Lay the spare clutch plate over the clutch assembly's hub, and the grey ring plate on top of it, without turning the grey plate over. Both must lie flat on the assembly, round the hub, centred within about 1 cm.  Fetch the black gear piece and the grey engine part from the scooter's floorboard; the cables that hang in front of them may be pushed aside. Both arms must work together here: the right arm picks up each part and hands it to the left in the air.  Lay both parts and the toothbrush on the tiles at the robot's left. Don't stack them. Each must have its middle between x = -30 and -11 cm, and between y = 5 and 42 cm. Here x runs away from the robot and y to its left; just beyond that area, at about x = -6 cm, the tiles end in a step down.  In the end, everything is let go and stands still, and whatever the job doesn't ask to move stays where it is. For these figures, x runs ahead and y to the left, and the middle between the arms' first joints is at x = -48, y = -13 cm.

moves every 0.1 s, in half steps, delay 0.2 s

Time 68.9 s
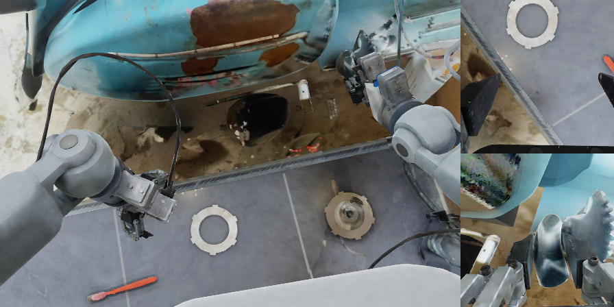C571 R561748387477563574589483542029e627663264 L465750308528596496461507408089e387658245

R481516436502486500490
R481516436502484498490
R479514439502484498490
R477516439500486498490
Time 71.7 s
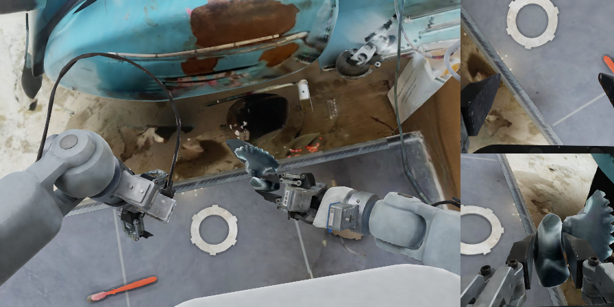C571 R511758325424554536512457589029e629664258 L465750308528596496461507408089e387658245

R450514456502478498490
R450512458504478498490
R450512460504478498490
R450512458504478498490
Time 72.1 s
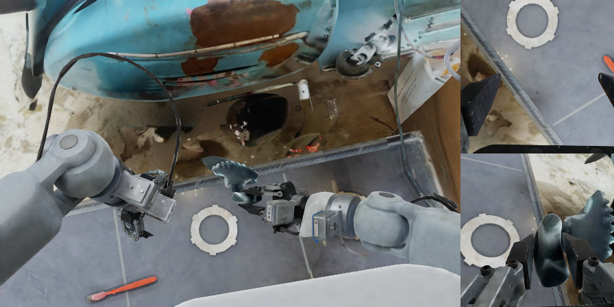C571 R502760318420554526497453588029e626667260 L465750308528596496461507408089e387658245

R450512458504478498490e473526505
R450512458504478498490e471526505
R450510460504480498490
R450510460504478498490
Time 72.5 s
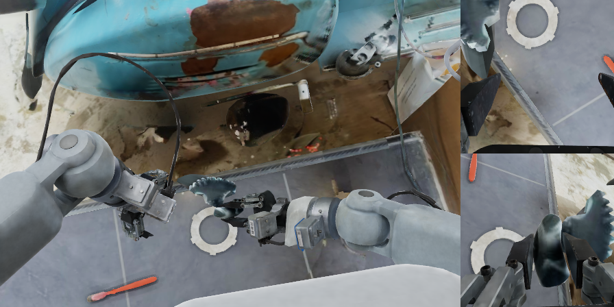C571 R492761311417554515482449584029e621671263 L465750308528596496461507408089e387658245

R452510461502480498490
R460510465502484498490
R469510470502486498490
R480508480500492500490
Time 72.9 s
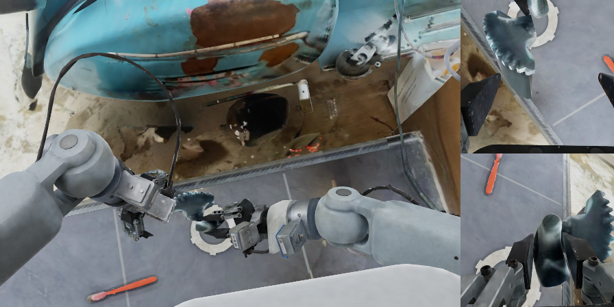C571 R483763304417555505469446578029e616674266 L465750308528596496461507408089e387658245

R482506484500494500490
R482506482500494500490
R480504480500494500490
R484506480500494500490
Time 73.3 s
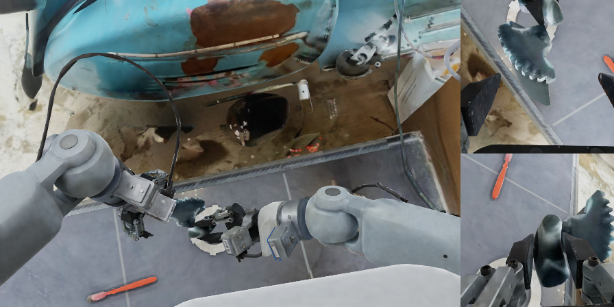C571 R479764302417556501464445575029e613676268 L465750308528596496461507408089e387658245

R484506482498494500490
R484504482498494500490
R484504484500494500490
R488504485
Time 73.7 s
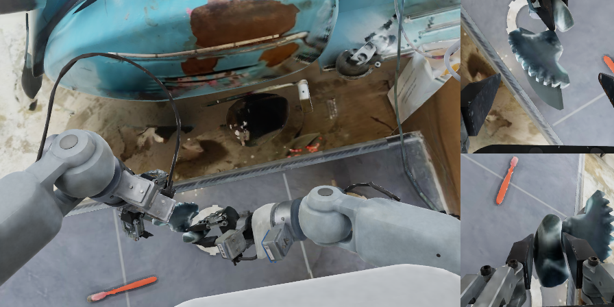C571 R477764299418557498460445573029e611677269 L465750308528596496461507408089e387658245

R491504487
R495504489
R495504491
R495504491
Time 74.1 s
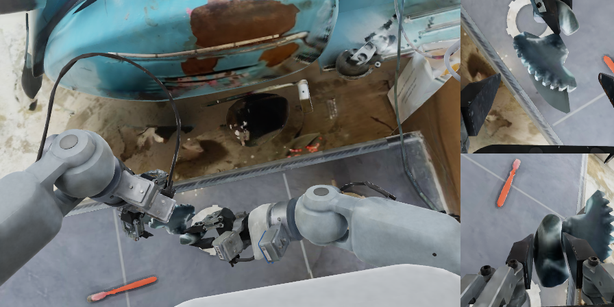C571 R476764299418557497459444572029e610677270 L465750308528596496461507408089e387658245

R497502492
R497502492
R497502492
R497502492
R497502494
R496500496
hold
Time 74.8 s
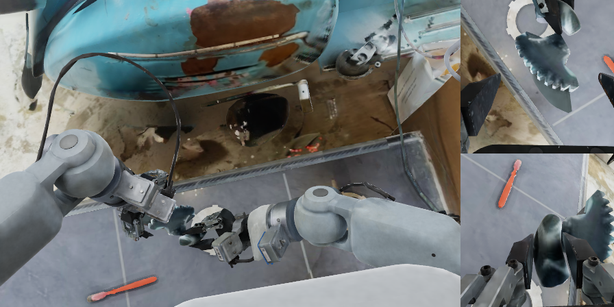C571 R475764298418557496458444572029e610677270 L465750308528596496461507408089e387658245

hold
L504510498
L508522497500498502500
L513530495502496504500
L513532493
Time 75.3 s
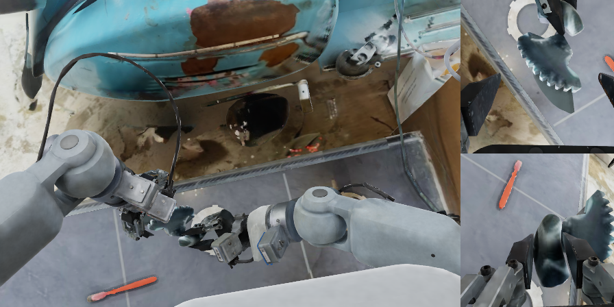C571 R475765298418557496458445572029e610678270 L465751308527596496461507408089e387659245

L511530493
L509530495
L508530497
L506530497
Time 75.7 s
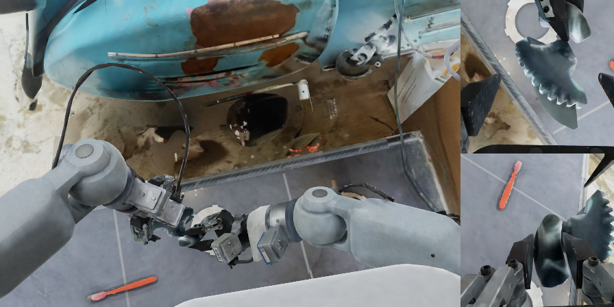C571 R475764298418557496459445572029e610678270 L468757308526597497463508408089e389661245

L502520496
L502516496
L504516498
L506518499
